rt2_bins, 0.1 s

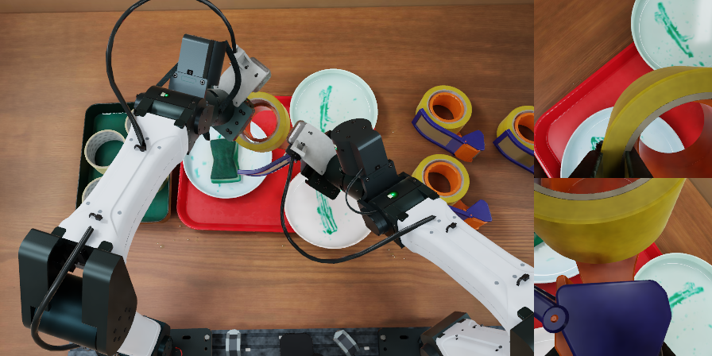R 335 -32 149, 61 42 -67, 76 -56 34, 39. L 408 95 185, 47 -32 -82, -66 -75 -8, 12. Camera 27 36 890, 33 1 -94, 0 -100 -2

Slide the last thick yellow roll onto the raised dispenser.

0 128 128 128 128 128 128 255 128 128 128 128 128 128 255
